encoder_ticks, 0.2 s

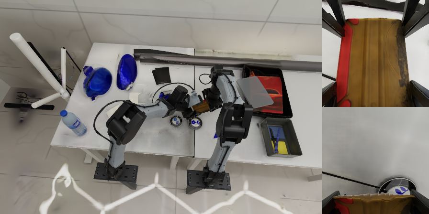R joints 0 112 95 -72 0 70, 372 -230 102, 0 0 -100, -94 -33 0, 72. L joints -41 112 69 4 24 18, 348 -158 95, 28 -77 -57, -94 -34 0, 72. Camera -137 0 931, 50 3 -87, 8 -100 0
2046,3324,3124,1227,2047,2848,72,1587,3317,2828,2097,2316,2252,72

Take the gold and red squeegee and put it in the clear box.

2046,3324,3124,1227,2047,2848,62,1587,3317,2828,2097,2316,2252,61
